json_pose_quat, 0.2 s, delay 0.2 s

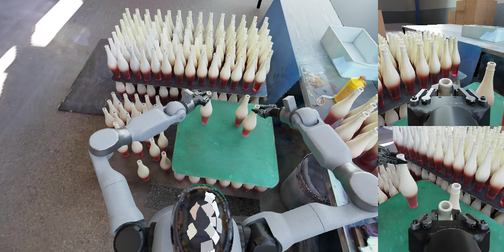R 636 -347 583, 66 45 -60, 56 -83 1, 28. L 739 -106 589, 69 -63 -34, -67 -74 0, 28. Camera -83 37 1473, 56 -2 -83, -1 -100 2
{"right": {"position": [0.636, -0.347, 0.583], "rotation": [0.129, -0.856, -0.265, -0.426], "gripper": 0.028}, "left": {"position": [0.739, -0.106, 0.589], "rotation": [0.208, 0.763, -0.296, 0.535], "gripper": 0.028}}

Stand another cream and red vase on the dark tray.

{"right": {"position": [0.622, -0.295, 0.582], "rotation": [0.142, -0.850, -0.285, -0.420], "gripper": 0.000}, "left": {"position": [0.736, -0.053, 0.588], "rotation": [0.192, 0.771, -0.274, 0.542], "gripper": 0.000}}
